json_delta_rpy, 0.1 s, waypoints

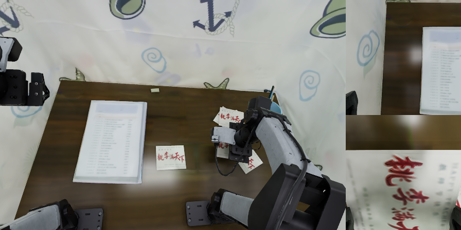R 208 -316 60, 7 -3 -100, 98 -21 7, 89. L 269 276 309, 46 1 -89, 0 -100 -2, 98. Camera -3 -5 706, 47 -14 -87, -7 -99 12

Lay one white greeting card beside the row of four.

{"right": {"position": {"x": -6.2, "y": 81.9, "z": -9.2}, "rotation": {"roll": 1.3, "pitch": -1.2, "yaw": 7.9}, "grip": 0.84}, "left": {"position": {"x": 0.0, "y": 0.0, "z": 0.1}}}
